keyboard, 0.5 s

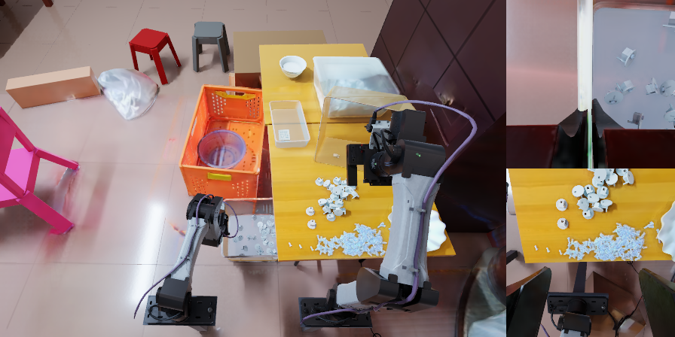R 306 638 387, 0 86 51, 100 -1 1, 87. L -121 1328 522, 10 77 63, 99 -15 3, 3. Camera 1449, 1 84 55, 100 -2 0

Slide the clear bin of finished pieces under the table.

L> d14 w1 x3
